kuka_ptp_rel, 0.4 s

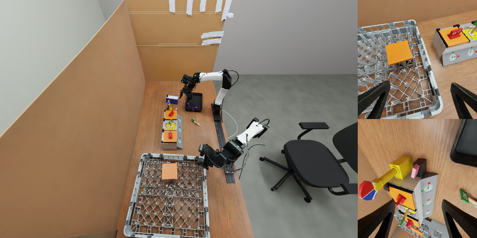R joints -15 84 70 -53 -21 80, 337 -279 184, 43 26 -87, -90 8 -42, 69. L joints 37 56 57 -54 40 42, 254 308 265, 75 -24 -61, -30 -95 0, 89. Camera 379 622 1060, 0 -61 -79, -100 0 0

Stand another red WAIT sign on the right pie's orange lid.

R: PTP_REL {A1 -2.51, A2 -3.72, A3 0.64, A4 -4.83, A5 -0.99, A6 -9.19}
R: GRIP(69.9)
L: GRIP(89.8)
